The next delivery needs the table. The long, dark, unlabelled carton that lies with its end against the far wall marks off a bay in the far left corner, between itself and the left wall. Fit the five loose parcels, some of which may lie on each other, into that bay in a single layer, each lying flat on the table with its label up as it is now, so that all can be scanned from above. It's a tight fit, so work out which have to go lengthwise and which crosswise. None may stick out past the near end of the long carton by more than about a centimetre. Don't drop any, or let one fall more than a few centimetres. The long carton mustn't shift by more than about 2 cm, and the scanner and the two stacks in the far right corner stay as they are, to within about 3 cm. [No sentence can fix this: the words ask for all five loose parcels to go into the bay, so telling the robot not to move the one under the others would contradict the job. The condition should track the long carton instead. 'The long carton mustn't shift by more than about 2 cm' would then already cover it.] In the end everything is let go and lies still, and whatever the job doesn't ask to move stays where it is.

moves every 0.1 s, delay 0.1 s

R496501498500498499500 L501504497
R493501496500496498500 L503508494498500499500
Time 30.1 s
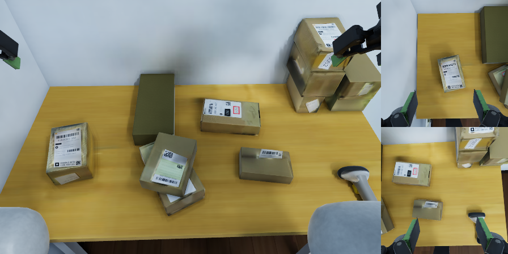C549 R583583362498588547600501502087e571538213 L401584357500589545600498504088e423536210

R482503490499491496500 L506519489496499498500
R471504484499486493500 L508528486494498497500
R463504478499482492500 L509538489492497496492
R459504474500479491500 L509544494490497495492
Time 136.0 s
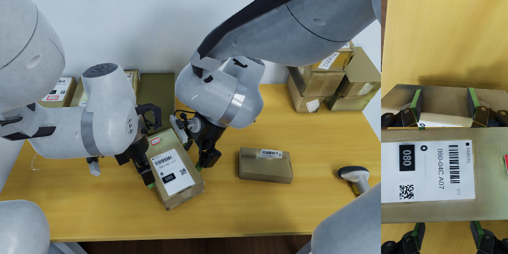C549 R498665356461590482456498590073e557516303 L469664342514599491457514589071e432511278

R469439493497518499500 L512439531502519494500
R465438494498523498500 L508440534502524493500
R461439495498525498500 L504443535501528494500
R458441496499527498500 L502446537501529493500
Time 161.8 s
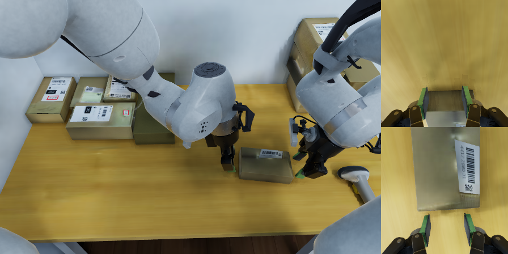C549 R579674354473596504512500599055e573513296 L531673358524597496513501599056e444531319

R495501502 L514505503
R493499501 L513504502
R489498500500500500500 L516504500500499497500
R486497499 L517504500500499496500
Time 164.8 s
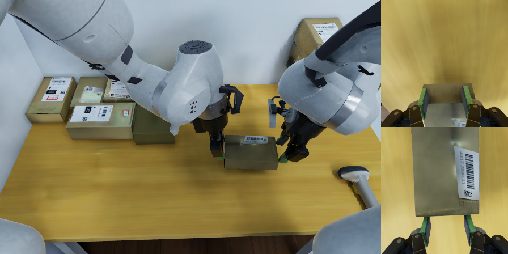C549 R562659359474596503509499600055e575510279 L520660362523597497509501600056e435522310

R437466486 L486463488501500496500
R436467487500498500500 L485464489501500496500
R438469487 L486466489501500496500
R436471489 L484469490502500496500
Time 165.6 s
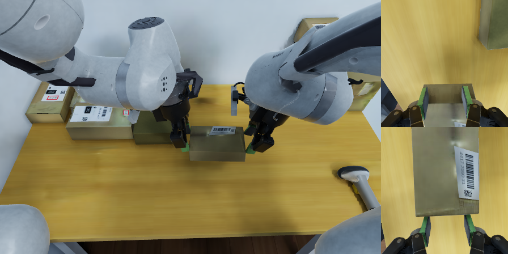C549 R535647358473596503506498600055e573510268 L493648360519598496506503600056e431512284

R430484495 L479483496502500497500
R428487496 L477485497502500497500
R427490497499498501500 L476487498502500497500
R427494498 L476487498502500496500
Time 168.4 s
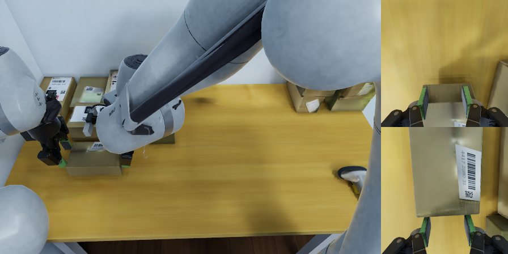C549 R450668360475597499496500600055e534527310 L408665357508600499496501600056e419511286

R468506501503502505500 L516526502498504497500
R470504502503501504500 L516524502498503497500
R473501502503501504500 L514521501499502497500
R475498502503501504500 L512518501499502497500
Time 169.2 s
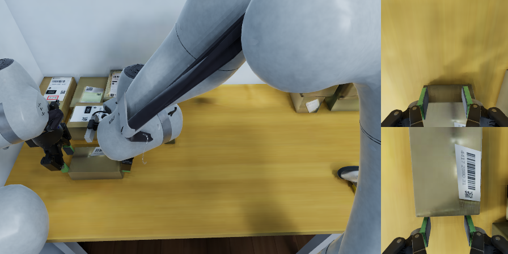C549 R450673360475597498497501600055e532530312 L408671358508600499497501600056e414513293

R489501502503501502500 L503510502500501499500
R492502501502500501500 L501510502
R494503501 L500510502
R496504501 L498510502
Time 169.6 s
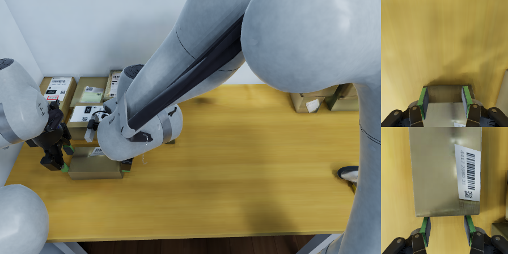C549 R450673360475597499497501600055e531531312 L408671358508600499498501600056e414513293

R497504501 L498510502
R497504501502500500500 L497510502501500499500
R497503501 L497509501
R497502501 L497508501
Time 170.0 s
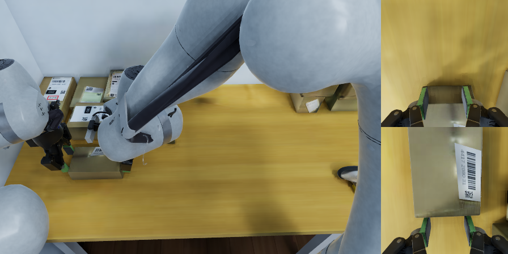C549 R450674360475597499497501600055e531531313 L408671358508600499498501600056e413513294

R497501501 L498508500
R497501501 L498508500
R497501501 L498508500
R497501501 L498508500
R497501501 L498508500
R497501501 L498508500
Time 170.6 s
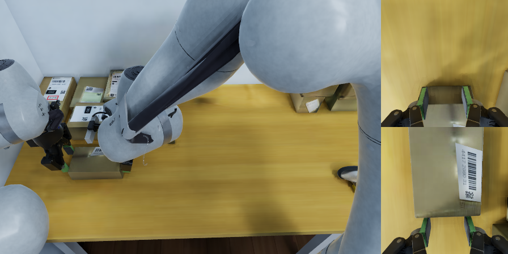C549 R450674360475597499496500600055e531531313 L408672358508600499498501600056e413513294

R497501501 L498507499
R498501500 L498506499
L499503499
hold
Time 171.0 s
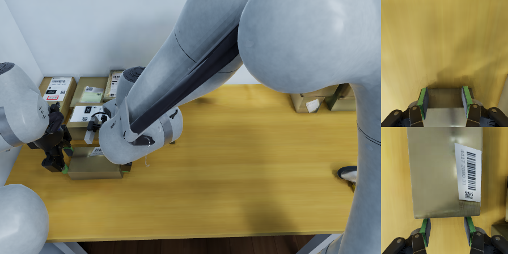C549 R450674360475597500497499600055e531531313 L407674358509600499496501600056e412514296

L499499501
L499499501
L499499501
L499499501
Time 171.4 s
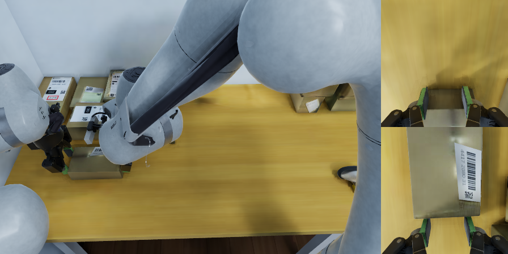C549 R450674360475597500497499600055e531531313 L407674358509600499496501600056e412514296

L499499501
L499499501
hold
hold
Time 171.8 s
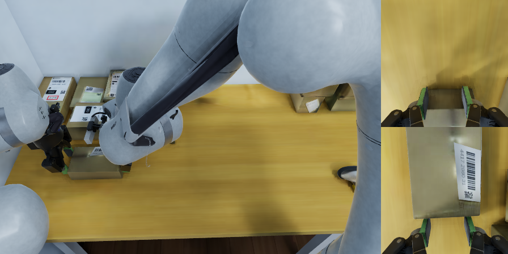C549 R449674360475597501497499600055e531531313 L407674358509600500497501600056e412514296

hold
hold
hold
hold
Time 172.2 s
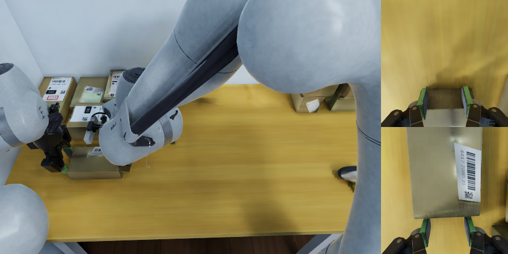C549 R449674360475597501497499600055e531531313 L407674358509600500498500600056e411514296

L498499500
L496499500
L491495500
L486491500500501500500
L484478505500505500500
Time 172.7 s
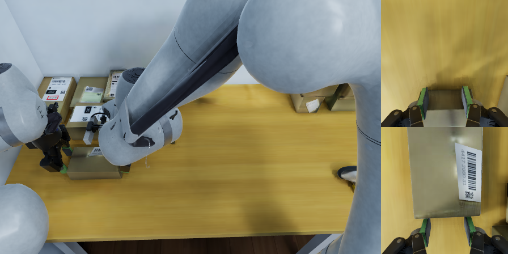C549 R449674360475597501497499600055e531531313 L405673359509600500498500600056e411514296

L484465508499509501500
R498500501 L489453514499512502506
R495500501 L493445516500514503506
R492499500 L495442516500515504506
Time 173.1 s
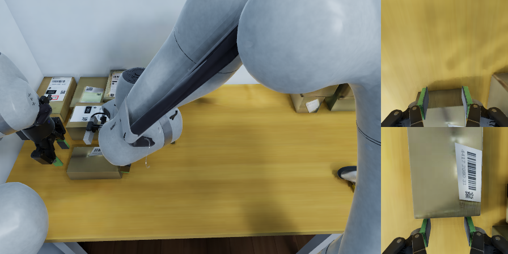C549 R449674360474597501497499600055e531531313 L402666364511599500508500600061e413513292

R484499501 L496442515500516504505
R476500501 L498444516499517504505
R470500501 L499446516499517505500
R476501501 L499460510499513505500
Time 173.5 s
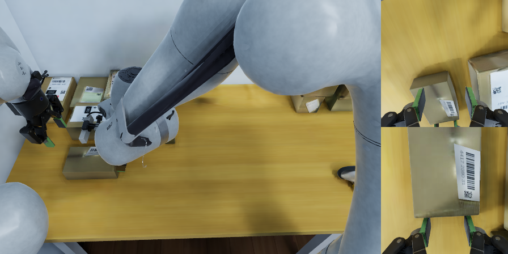C549 R444674360473596501497498600055e529533313 L401651371510600499523498597066e418511285

R474502503 L499462511499513505500
R473502505 L498462513498514505500
R469502506 L498457517498516505500
R475502505 L497463513498512504500
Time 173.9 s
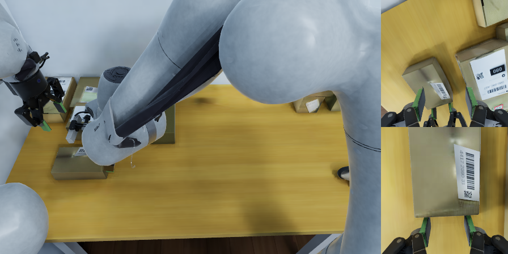C549 R436673360473596500497499600055e526536313 L402642378509600499536498593066e419511283

R473503505 L497462515498512505508
R472503506 L496462516498513505508
R468503507 L497458520498515505508
R474502506 L497466515498512505500
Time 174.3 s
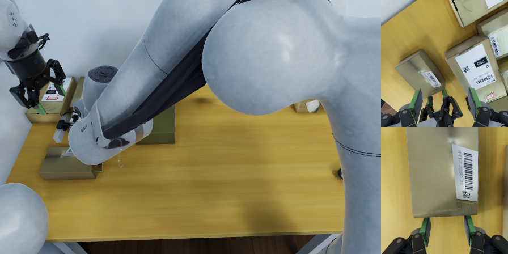C549 R428674361473596500497499600055e521539314 L402632384508600499548498588074e419511283

R472502506 L497467518498512505500
R470502506 L496468521497513505500
R466502507 L497465526497515504500
R473501506 L497474521497511504500
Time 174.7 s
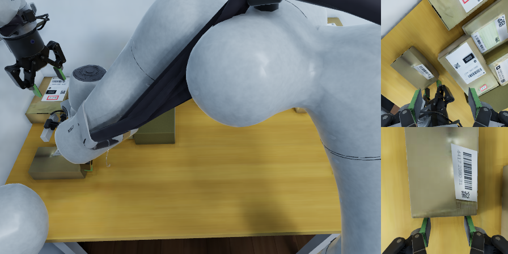C549 R419674361473596500497500600055e517543314 L402622391506600499558498581074e419511283

R471502506 L497476526497512504508
R470502506 L496478530496513504508
R469501506 L497477533496514504508
R473501505 L497481529496511503500
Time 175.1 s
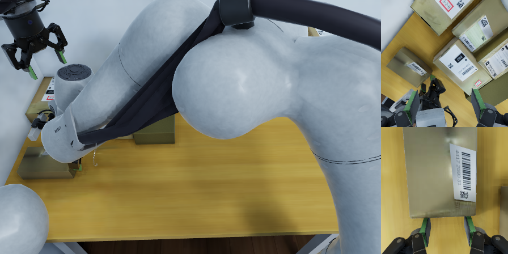C549 R412674362473596500497500600055e514548314 L402616398505600498567498574082e417511286

R477501504 L497484527497510503500
R481502503 L497487523497509504500
R484501503 L497488520497508504500
R486500503 L497488518497507504500
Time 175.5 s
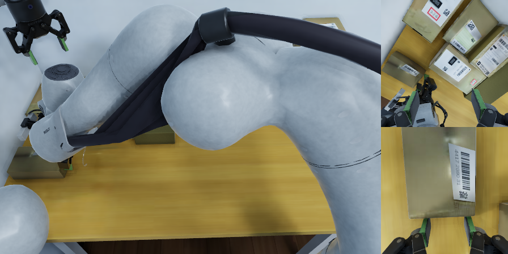C549 R405674362473596499497500600055e511552314 L402611406505600497575498567083e414513293

R488500503 L497489515497506504500
R490499503 L496491512497505505500
R493499503 L496493508497504505500
R494500502 L497493507497503505504
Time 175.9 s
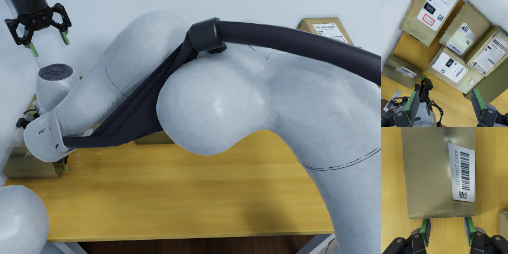C549 R402674362473596499497500600055e509554314 L402609410504600497578499563083e412514296

R494500502 L497493507497503504500
R494500501 L497492507497503505500
R494499501 L496492507497503505500
R496499501 L497494505498503505500
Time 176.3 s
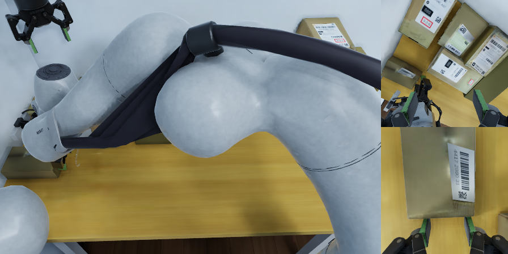C549 R401675362473596499497500600055e509555314 L402608412504600496579499561087e411515298

R497499502 L497495503498502504500
R498500502 L496496501498501504500
R499500502 L496496500498501504500
L496496500498500505500
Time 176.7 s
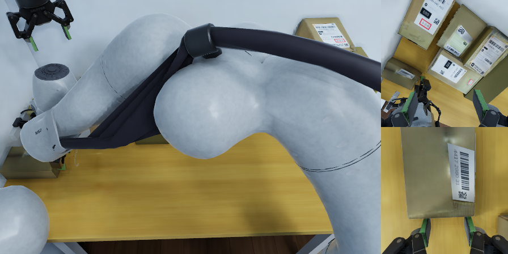C549 R401675363473596499497500600055e508556313 L402608413504600496580499560087e411515299

L496496499498500505500
L496496499498500505500
L496496499498500505500
L496496499498500505500
L496496499498500505500
L498496500498500504500
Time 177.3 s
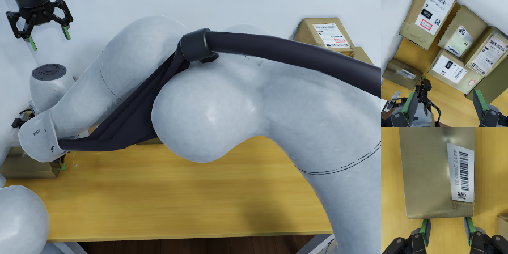C549 R401675363474597500497499600055e508556313 L402608413503600496581500559087e411515299

L500498500498499502500
L500499501
hold
hold
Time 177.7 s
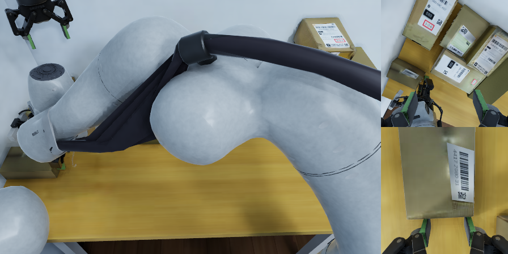C549 R401674363475597501497499600055e507556312 L402607413501600495582502558087e411515300

hold
hold
hold
hold
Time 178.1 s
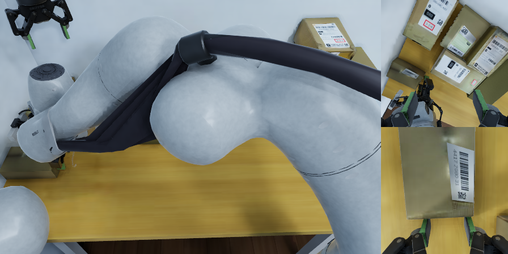C549 R401674363475597501497499600055e507556312 L401607413501600494581503559087e411516300

hold
hold
hold
hold
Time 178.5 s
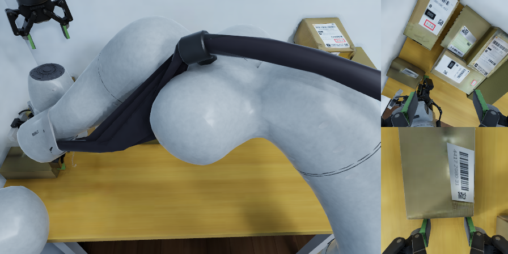C549 R401674363475597501497499600055e508556312 L401607413501600494580503559087e411516300

hold
R502499500
R504499500
R510496500
R515494499500498500500
R518486498502492500500
R521477496504487500500
R519468493506479500500
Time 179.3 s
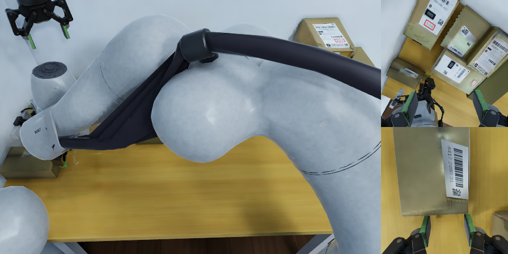C549 R402674365475597501496498600055e508555313 L401607413501600494580503559087e411516300

R517462489507475500500
R511465484507472500500
R508471480507471500500
R502481476507470499500
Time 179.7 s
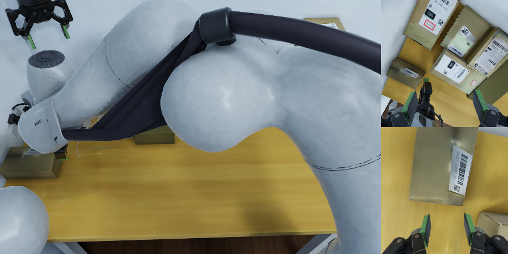C549 R402665365474597504474490596055e511550312 L401607413501600494580503559087e411516300

R498490473508470498500
R495495472508470498500
R492496473508470498500
R490497474508470498500
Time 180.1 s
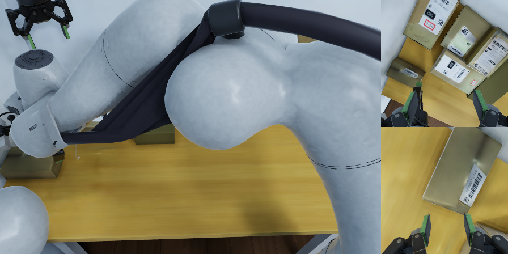C549 R399662359474596505446481582055e512548311 L401607413501600494580503559087e411516300

R487497475508470499500
R484497476508470499500
R481498477509470499500
R479499478509470499500
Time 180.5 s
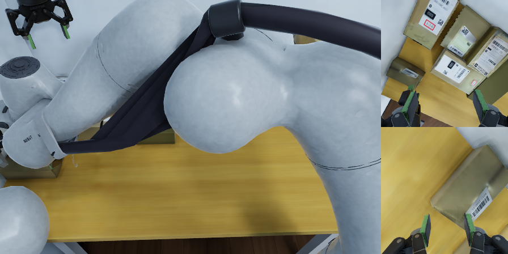C549 R395661354474596506426476562055e511549310 L401607413501600494580503559087e411516300

R478500478509470498500
R477501478508470498500
R477500479508471498500
R479500480508472498500
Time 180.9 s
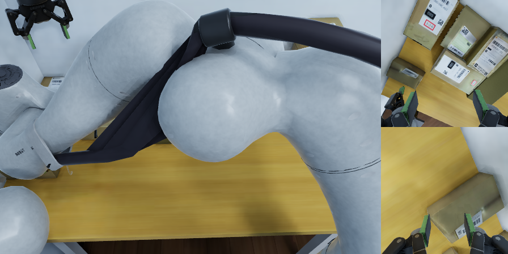C549 R389661348473596508411473538055e509551309 L401607413501600494580503559087e411516300

R481500482507475498500
R484500484506478498500
R489500488504484498500
R491500489503486499500
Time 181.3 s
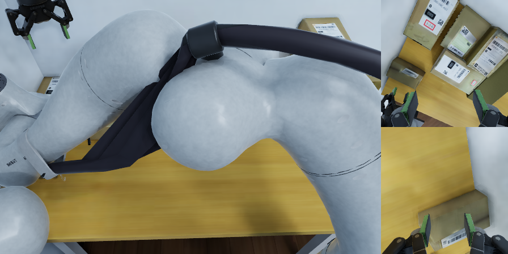C549 R384661345473596509406472518055e507553308 L401607413501600494580503559087e411516300

R491500489503487499500
R491500488503486499500
R491499487503486498500
R491499487503487498500
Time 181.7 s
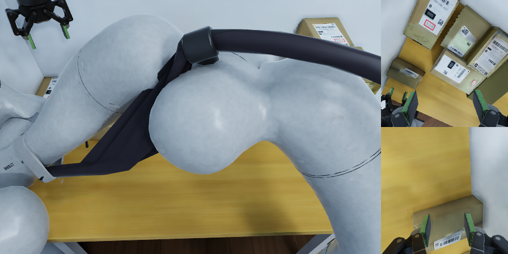C549 R383661344473596510404472509055e506555308 L401607413501600494580503559087e411516300

R492499488502488498500
R494500490501491499500e499505503
R496500492501493499500
R497501493500495499500
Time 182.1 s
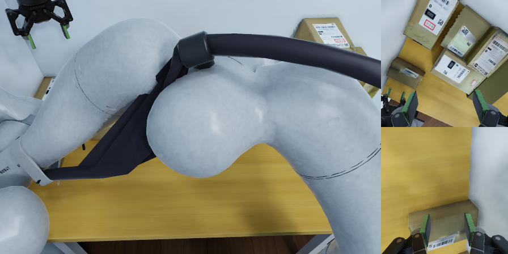C549 R381661342473596510404473500055e505556308 L401607413501600494580503559087e411516300

R499500494499496500500
R499500494499497500500
R499499494499497500500
R499499494499496500500
R499499494499496500500
R499499494499496500500
R499499494499496500500
R499499493499496500500
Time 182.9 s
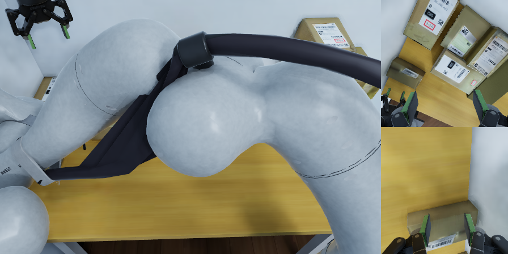C549 R380661342473596510404473499055e505556308 L401607413501600494580503559087e411516300

R499500494499497500500
R500500496
R501501498
R501501498
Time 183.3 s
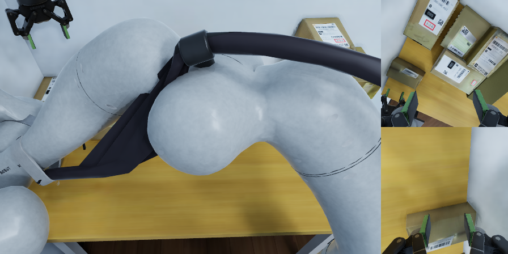C549 R380661341473596509404473498055e505556308 L401607413501600494580503559087e411516300

R501501498
R501500498
R501500497
R501500498
R501500498
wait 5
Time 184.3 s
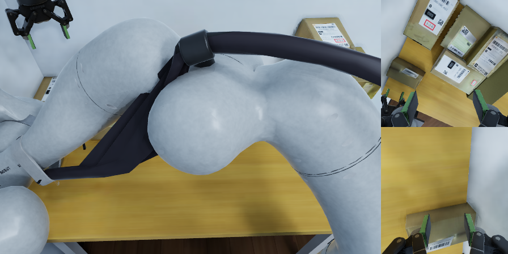C549 R380660341472596509404473497055e505556309 L401607413501600494580503559087e411516300

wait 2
R501504500
R501508500
R501517502
R500525504
